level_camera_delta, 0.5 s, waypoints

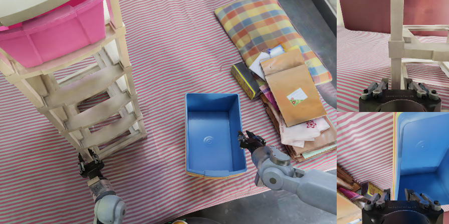R 290 1051 378, -9 71 70, -99 -13 0, 32. L -337 1109 321, -49 35 80, 85 1 52, 33. Camera 1241, 0 91 40, 100 0 0

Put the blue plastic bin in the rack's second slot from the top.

R501514502499500499468 L500500500500500500501
